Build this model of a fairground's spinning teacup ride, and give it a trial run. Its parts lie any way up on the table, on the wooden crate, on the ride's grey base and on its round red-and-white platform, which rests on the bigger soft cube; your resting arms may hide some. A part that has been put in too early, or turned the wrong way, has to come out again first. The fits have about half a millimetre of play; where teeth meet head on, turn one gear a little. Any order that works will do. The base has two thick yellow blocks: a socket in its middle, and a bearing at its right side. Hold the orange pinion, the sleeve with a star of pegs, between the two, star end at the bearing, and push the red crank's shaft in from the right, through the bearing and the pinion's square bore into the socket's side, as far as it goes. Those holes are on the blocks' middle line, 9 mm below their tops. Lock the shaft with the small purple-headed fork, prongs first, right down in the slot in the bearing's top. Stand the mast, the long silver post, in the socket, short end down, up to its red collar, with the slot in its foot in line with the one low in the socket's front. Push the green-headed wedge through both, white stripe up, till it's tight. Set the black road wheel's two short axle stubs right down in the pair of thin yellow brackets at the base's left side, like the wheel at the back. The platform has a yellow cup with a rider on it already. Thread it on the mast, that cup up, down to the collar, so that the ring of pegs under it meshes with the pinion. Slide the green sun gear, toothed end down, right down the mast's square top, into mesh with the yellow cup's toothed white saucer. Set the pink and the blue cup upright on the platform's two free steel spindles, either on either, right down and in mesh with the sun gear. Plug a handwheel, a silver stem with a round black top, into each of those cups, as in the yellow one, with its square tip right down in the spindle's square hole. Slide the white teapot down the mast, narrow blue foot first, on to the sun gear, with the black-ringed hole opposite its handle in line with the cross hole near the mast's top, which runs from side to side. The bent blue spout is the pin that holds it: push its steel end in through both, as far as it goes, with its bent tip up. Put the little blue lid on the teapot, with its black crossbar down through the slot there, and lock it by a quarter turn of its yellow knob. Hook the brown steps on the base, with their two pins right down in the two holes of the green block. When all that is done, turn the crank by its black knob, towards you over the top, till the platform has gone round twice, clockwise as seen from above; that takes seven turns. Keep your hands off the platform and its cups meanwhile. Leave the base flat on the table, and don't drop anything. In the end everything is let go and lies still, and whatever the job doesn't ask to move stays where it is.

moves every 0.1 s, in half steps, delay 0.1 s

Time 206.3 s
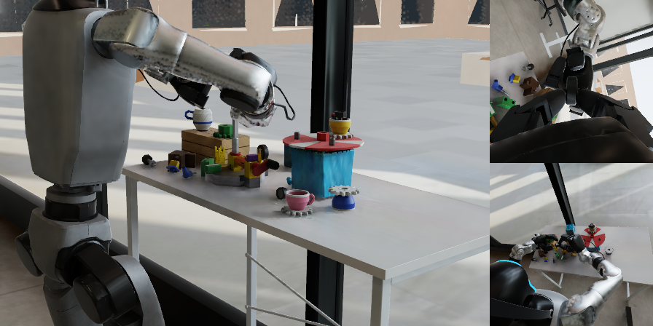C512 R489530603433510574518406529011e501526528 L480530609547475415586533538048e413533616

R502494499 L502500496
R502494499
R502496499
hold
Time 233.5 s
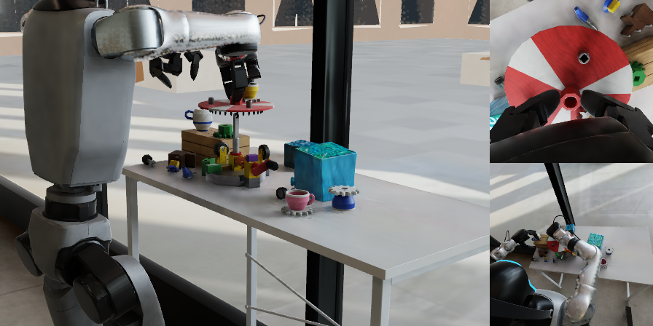C512 R494545620495599511470488595023e497506551 L461536633536579450593475528045e395506621

R500508500
R500508500
R498510501
R498514501
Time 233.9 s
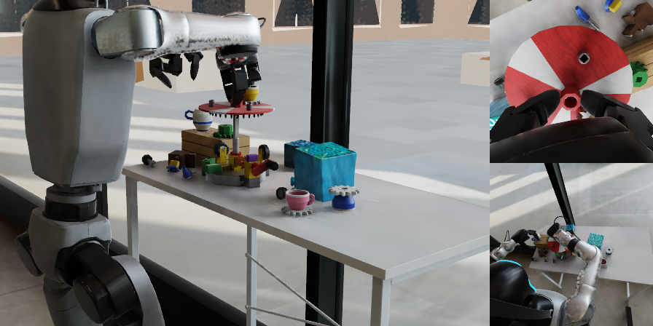C512 R494546620495599511470488595023e497507551 L461536633536579450593475528045e395506621

R498514501
R500516503
R501516502
R501514502
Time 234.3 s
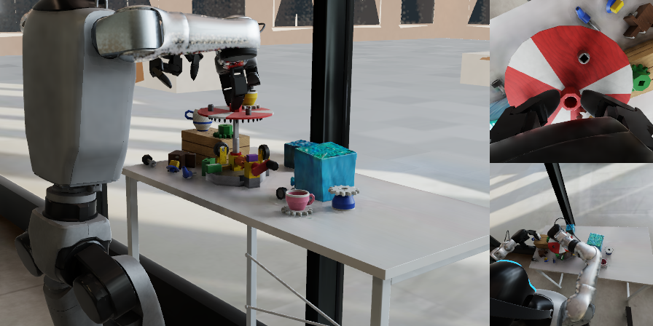C512 R494549620495599511470488595023e497509551 L461536633536579450593475528045e395506621

R501514502
R501514502
R501516502
R501514502
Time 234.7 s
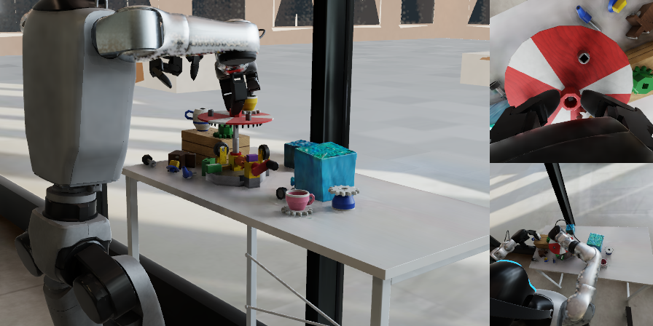C512 R494552620495599511470488595023e497510552 L461536633536579450593475528045e395506621

R500516503
R500514503
R500516503
R501516502
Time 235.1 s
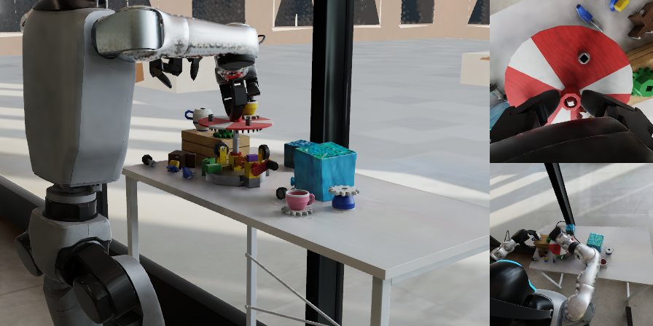C512 R494554620495599511470488595023e496512552 L461536633536579450593475528045e395506621

R500516500
R500516500
R498516501
R500514503
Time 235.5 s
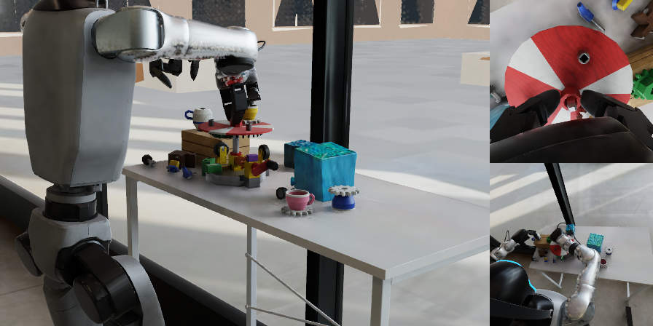C512 R494557620495599511470488595023e496513552 L461536633536579450593475528045e395506621

R500512503
R500510503
R498508501
R500508500
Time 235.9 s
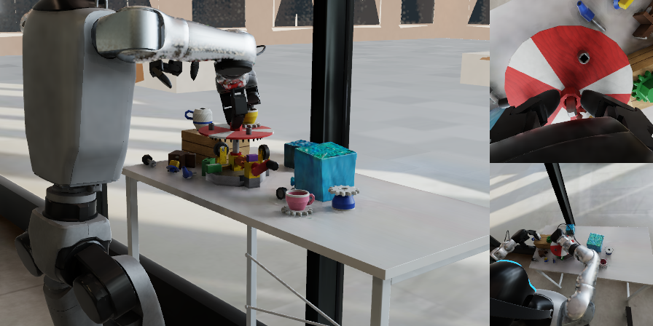C512 R494559620495599511470488595023e495514553 L461536633536579450593475528045e395506621

R500508500
R498510501
R498514501
R498516501
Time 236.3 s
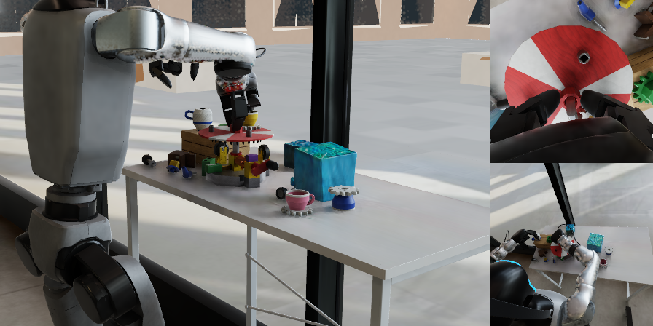C512 R494560620495599512470488595023e495515553 L461536633536579450593475528045e395506621

R500516500
R498516501
R498516501
R498516501
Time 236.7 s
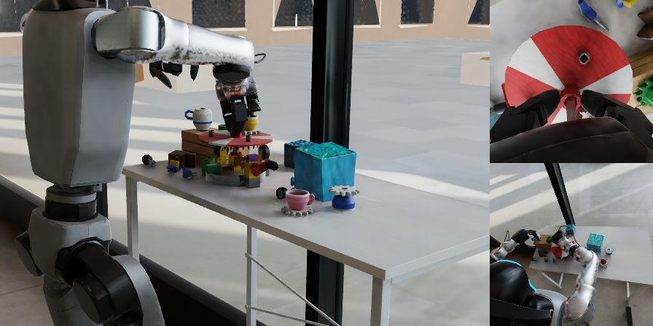C512 R494563620495599512470487595023e494517553 L461536633536579450593475528045e395506621

R500510500
R500506500
R500506500
R500508500
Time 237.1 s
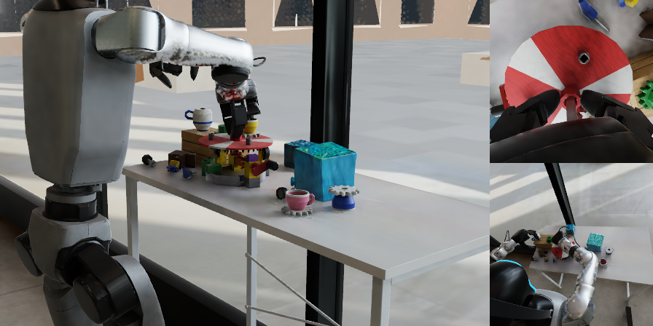C512 R494564620495599512470487595023e494518553 L461536633536579450593475528045e395506621

R498510501
R497510500
R497514500
R500516500
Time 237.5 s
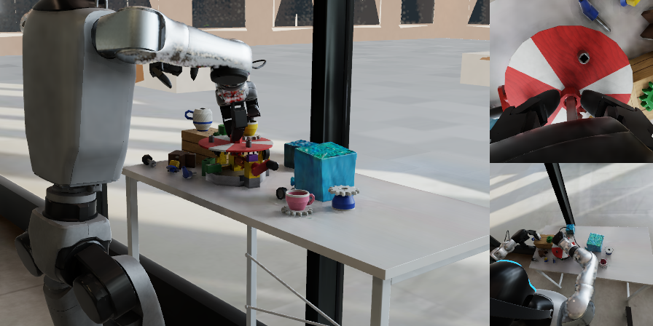C512 R494566620495599512470487595023e494518554 L461536633536579450593475528045e395506621

R500518500
R498512501
R497506500
R500500500
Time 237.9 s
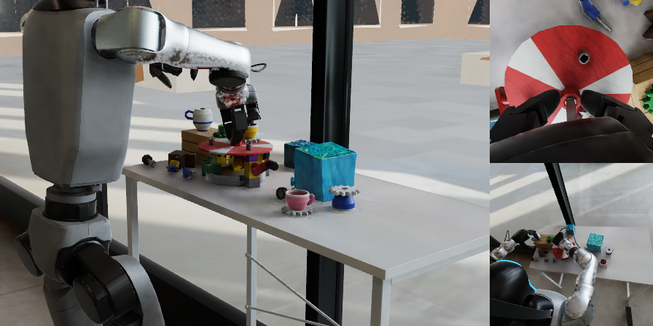C512 R494567620495599512470487594023e493519554 L461536633536579450593475528045e395506621

hold
R499500498
hold
R502500499500500500527
R500500500500500500527
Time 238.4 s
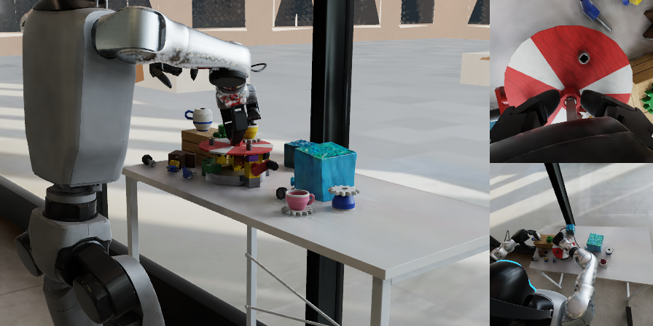C512 R494567620495599512470487595023e493519554 L461536633536579450593475528045e395506621

R500500500500500500522
R499500498500500500514
R499500498500500500510
R499500498500500500507
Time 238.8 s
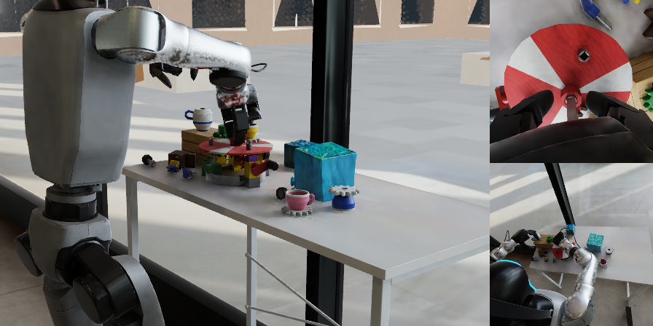C512 R495567620495599512470487595037e493519554 L461536633536579450593475528045e395506621

R498500501500500500506
R498500501500500500505
R498500501500500500505
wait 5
R502488499 L507506505505500506506
R500474497 L515514508511498509506
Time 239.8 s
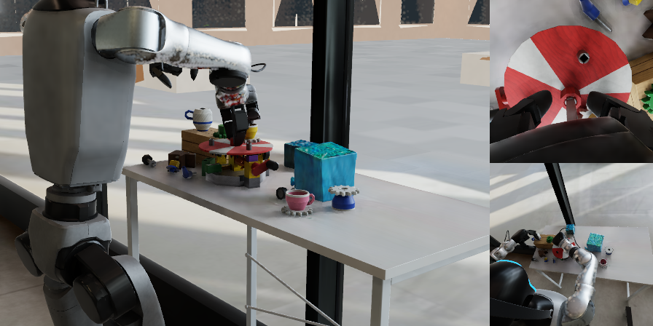C512 R494567620496599512470487595040e493519554 L461536633536579450593475528045e395507621

R499464496 L527528519522496516506
R493460495 L534538526528494520505
R486460493498500510500 L544548536538494525505
R478464490496498517500 L551556543545492530505
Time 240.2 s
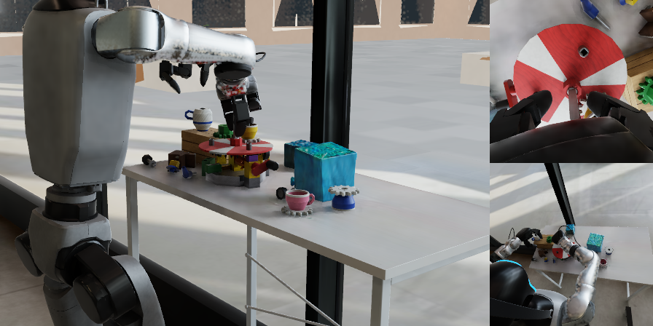C512 R494560619496599511470488595040e496515552 L468541635529588462595480525046e403510623

R468464485495496525500 L552560547547490533505
R463464482494492529500 L551560549549488534505
R456450474493490535500 L542554545545490530505
R451438468495488539500 L537548545542490527505
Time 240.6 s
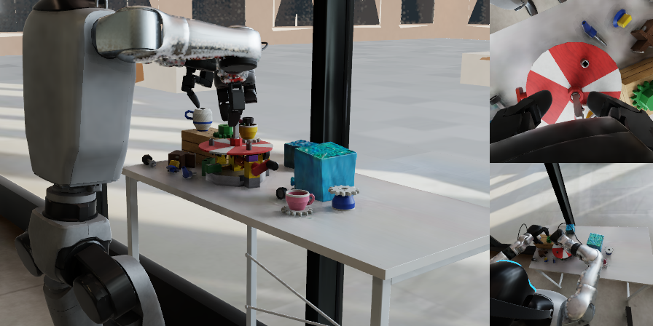C512 R490555616484598507470488595040e498512549 L478549640516597483596489524047e416514623

R459420451497488548500 L530536537535494522505
R466406437498490552500 L525526534530494519500
R505408418503506556500 L518516527523496514500
R534416409508520554500 L513512521519498513500
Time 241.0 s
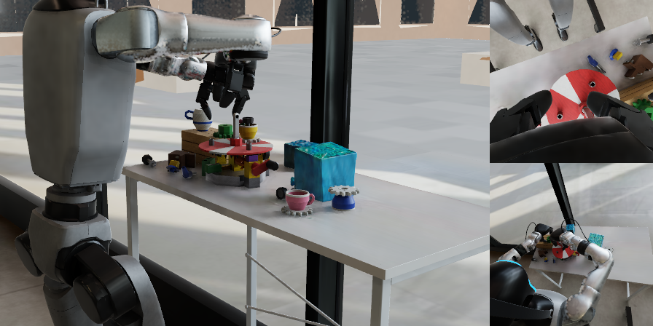C512 R487542606459591504472483594040e502508539 L484556644504600501596496526047e426517620

R567450407511536549500e511510382 L508504515514500507500
R578476413511546543500e499518392 L505498509508500503500
R582498423512550529500 L504492505506502500500
R585502431513550518500 L504492502
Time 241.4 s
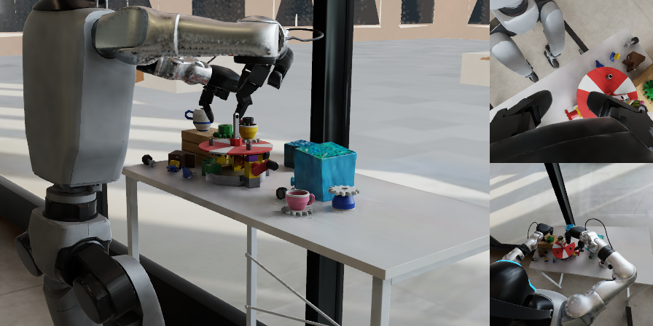C512 R500536590439576520502477597040e504508520 L485558646500600506596498528047e430518619

R575508437514544507500 L506492500
R572510440514542501500 L504492502
R566506445515538490500 L503494503
R559504449517532483500
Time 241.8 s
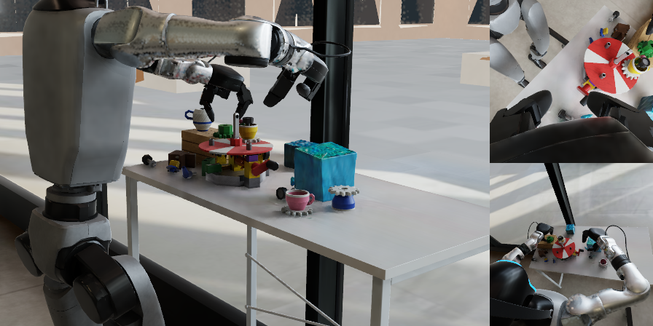C512 R514539578444573540530472591040e502508508 L485558646500600507596498527047e430517619

R536498468512520487500
R515496487506506492500
R502496499
R503496497
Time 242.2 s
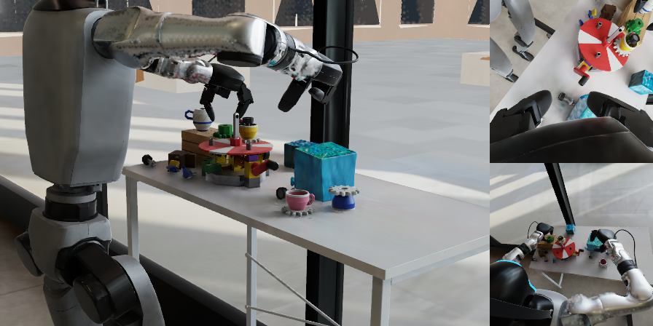C512 R520539574454573550538465586040e500507504 L485557646500600508596498526047e430517619

R502496499
R503498497
hold
hold
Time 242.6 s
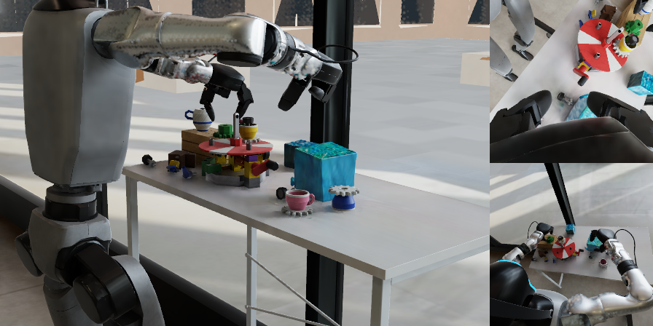C512 R520539574454573550537464586040e499507504 L485557646500600508596498526047e430517619

hold
hold
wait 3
L500508500
L500516500
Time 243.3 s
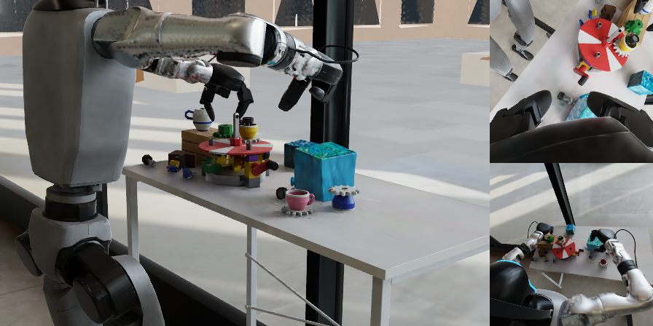C512 R520539574454573550537464586040e499507504 L485557646500600508596498526047e430517619

L498524501
L497528503
L494522502
L494520502
